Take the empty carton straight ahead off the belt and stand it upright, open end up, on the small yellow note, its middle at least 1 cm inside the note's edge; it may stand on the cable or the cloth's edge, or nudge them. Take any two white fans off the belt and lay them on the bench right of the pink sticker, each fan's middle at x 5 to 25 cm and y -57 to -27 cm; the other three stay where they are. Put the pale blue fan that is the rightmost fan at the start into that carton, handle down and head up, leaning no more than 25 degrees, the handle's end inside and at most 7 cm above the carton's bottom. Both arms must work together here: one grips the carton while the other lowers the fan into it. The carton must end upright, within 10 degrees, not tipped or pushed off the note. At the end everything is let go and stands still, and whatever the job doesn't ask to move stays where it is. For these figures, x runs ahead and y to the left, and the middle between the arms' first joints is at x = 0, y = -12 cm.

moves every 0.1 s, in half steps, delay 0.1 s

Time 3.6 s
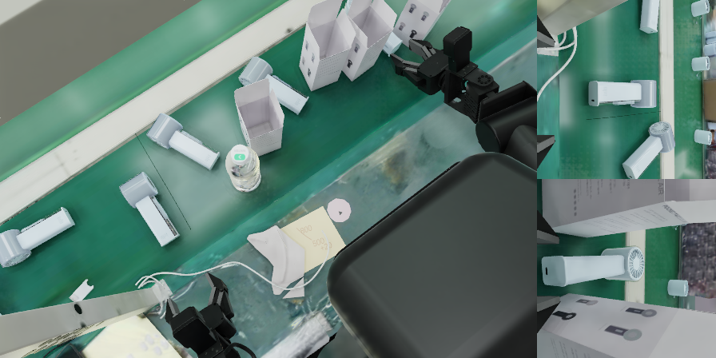C579 R570725368447547570580500560049e623659256 L456714239455560566583500556078e521639138

L461500566e428552516
L475498544
Re511494506 L477496538
Re512494507 L477502535e446526510
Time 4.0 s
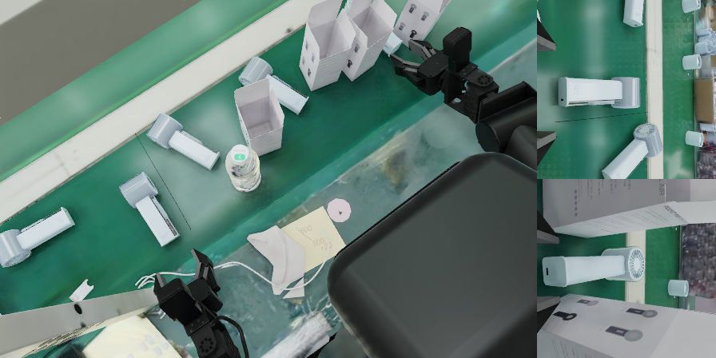C579 R570725367447547571580500560049e623659256 L450714249454558567583500556073e511647142

L474500538e434524508
L481498529
L488500523502502501494
L489500519500500500494
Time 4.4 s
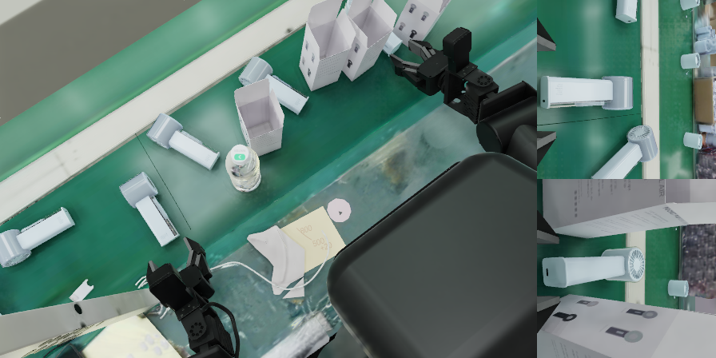C579 R570725367447547570580500560049e624659256 L446715255454558567583500556072e503651144

L490500517500500500495e460508503
L490498517e457506501
L492500514
L493500512
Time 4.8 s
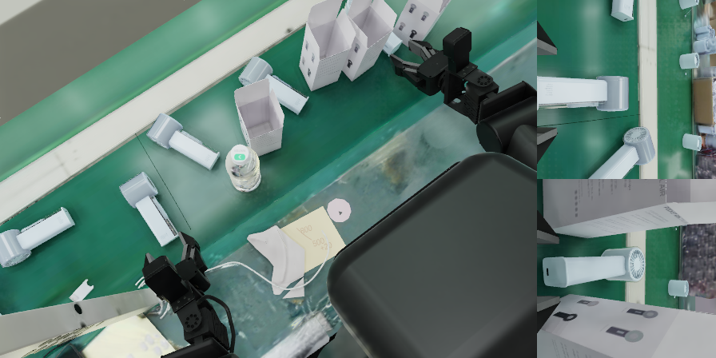C579 R570725367447547570580500560049e624659256 L444715258454558567582500557067e498653145

L493500510
L493500510e478504503
L494500511e476502502
L497500508
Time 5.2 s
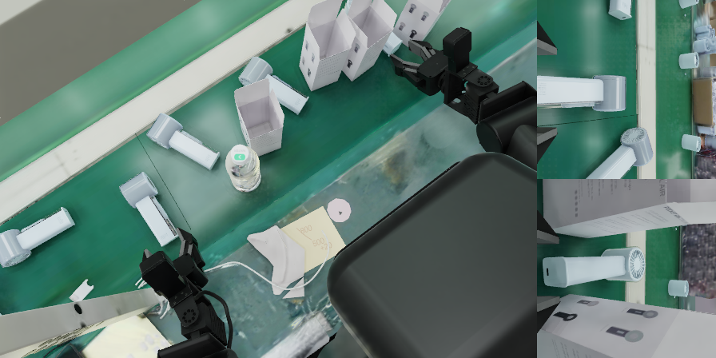C579 R570725367447547570580500560049e624659256 L443715259454558567582500557067e496654146

L499498504
hold
hold
L494512508
L489526514
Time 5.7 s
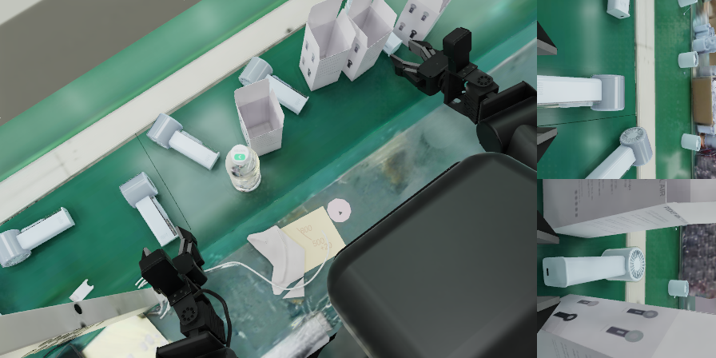C579 R570725367447547570580500560049e624659257 L442715260454558567583500556067e494654147

R493506510 L487532520
R487514518 L488532523
R481514526 L488532523502502501500
R480514527 L488532523e475514524
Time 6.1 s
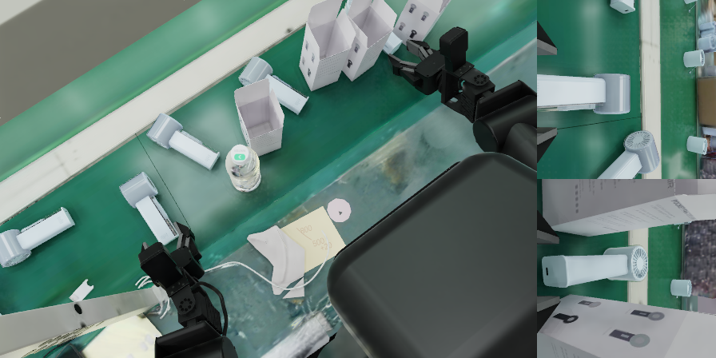C579 R569728369447548570580500560049e623660259 L440722263454558567583500556067e492657151

R478512526 L488532523e472514524
R477508525 L485532524500502500500
R479504522 L487528520
R481504519 L489524519
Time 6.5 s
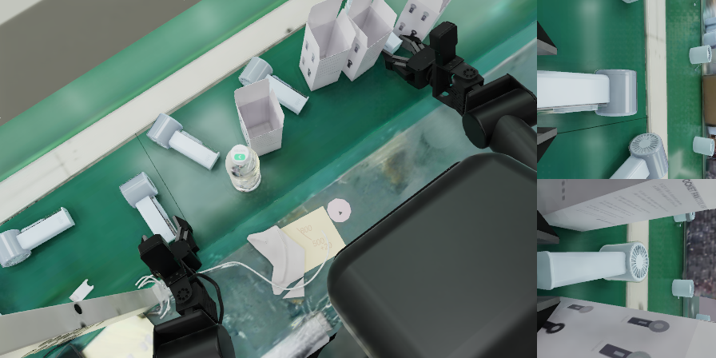C579 R566730374447548570580499560049e619661263 L437729267454558568583500556067e488660156

R487502510502498501460 L496512512500502500460
R492498504502498501460 L498502506500502500460
R496498502500500500463 L500498503502502501460
R498498503500500500469 L500500503500500500460
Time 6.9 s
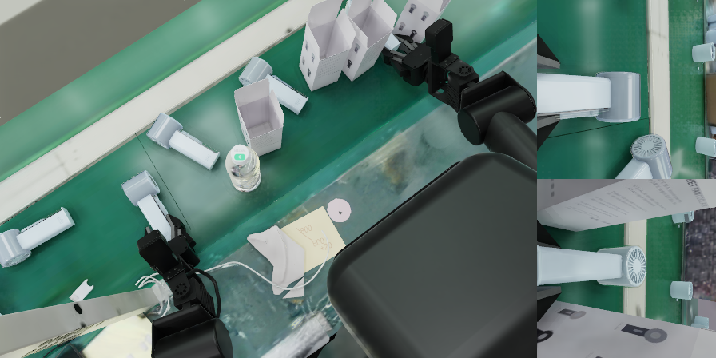C579 R564731375447547570580500561032e617662265 L436731269455558568583500555043e488661158

R498498503500500500469 L500500503500500500460
R497498500500500500469 L499500502500500500460
R497490500 L500482500
R499482502 L500466500
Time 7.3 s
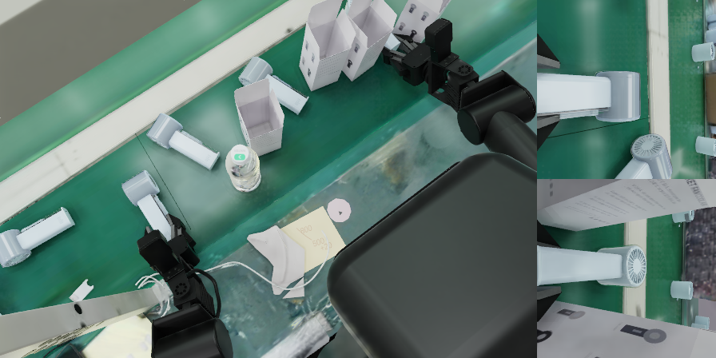C579 R564731375447547570580500561031e617662265 L437731269455558568584500555043e487661158

R499480502 L499448502
R501478506 L497446500
R499482504 L497450500
R499486504 L496464499
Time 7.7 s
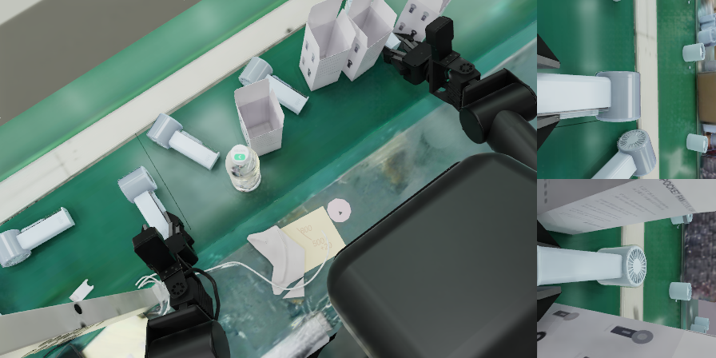C579 R564728375447548570579500561031e619661264 L437722269455558568584500555043e487660155

R499486504 L496470499
R501486506 L498474499
R501486506 L498476499
R499490504 L498482499
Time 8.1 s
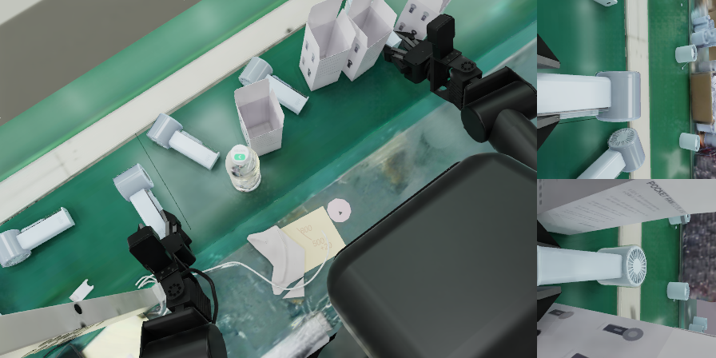C579 R564727375447548570579500561031e619661264 L437717269455558568584500555043e487659154

R499490504 L496484499
R499490504 L497486500
R499490504 L497486500
R500490503 L498486499
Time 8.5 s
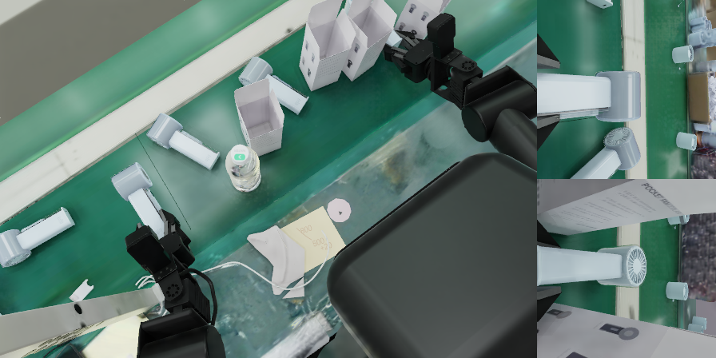C579 R564726375447548570579500561031e620661264 L437714269455558568584500555043e486659153

R502490504 L496486499
R501492506 L497492500
R499492504 L497496500
R499492504 L498496499
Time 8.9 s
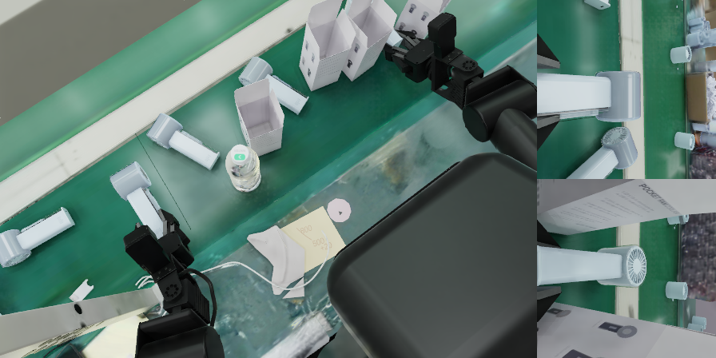C579 R564726375447548570579500561031e620661264 L437713269455558568584500555043e486658153

R499492504
R499494504
R499494504
R499496504
R499496504
R500496503
R499494504
R499494504
R499494504
R498496503
R498496503
R499496502
R499496502
R514496491502492501490 L520502490497510498490
R531498478502486501490 L543502479494518495490
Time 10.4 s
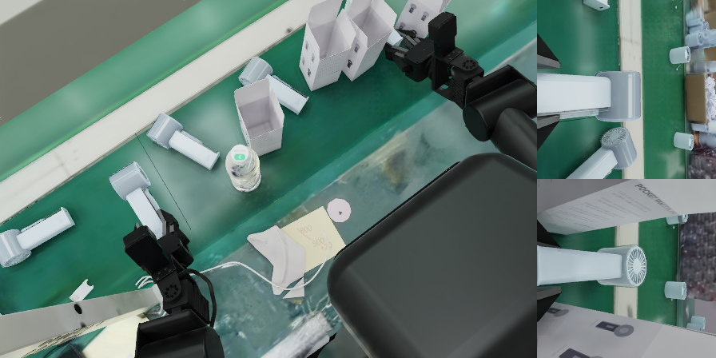C579 R564725375446547570579500562031e621660263 L437712269456558569584500554043e486658152

R551502465498484499490 L558506468491524496490
R554504458498484499490 L565506466491528496490
R553502455501486498490 L569508464489528494490
R553504452498490499490 L569508464486528495490
